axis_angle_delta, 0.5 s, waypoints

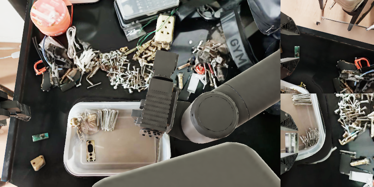R 231 -35 80, 0 0 -100, -39 -92 0, 45. L 308 302 113, 0 0 -100, 3 -100 0, 49. Camera 142 21 802, 24 -5 -97, -19 -98 0

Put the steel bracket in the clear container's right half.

right position: -6.2 6.2 -4.0; rotation: 0.05 0.00 1.00 6.6; gripper: 0.0
left position: 0.0 0.0 0.0; gripper: 4.9
